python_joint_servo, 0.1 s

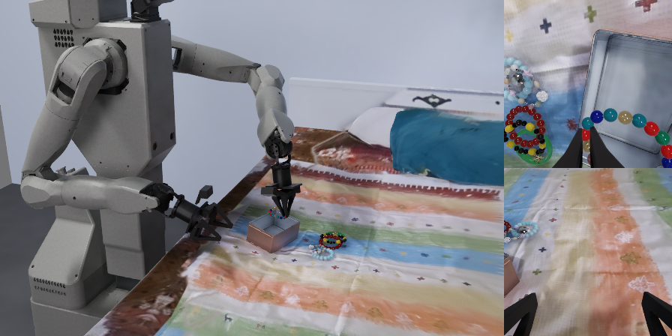R joints 30 -4 -3 125 -5 -26 1, 451 -242 129, 93 2 -36, 2 -100 -1, 89. L joints 72 30 -98 -93 16 48 43, 573 -28 111, 18 -18 -97, -97 15 -21, 6. Camera 1062 -1649 880, -33 88 -34, 94 35 0
right.servo_j([0.528, -0.067, -0.049, 2.181, -0.082, -0.454, 0.020])
right.gripper.move(0.089)
left.servo_j([1.263, 0.522, -1.711, -1.620, 0.273, 0.844, 0.748])
left.gripper.move(0.006)

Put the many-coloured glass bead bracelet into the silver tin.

left.servo_j([1.251, 0.522, -1.714, -1.618, 0.271, 0.844, 0.740])
left.gripper.move(0.000)
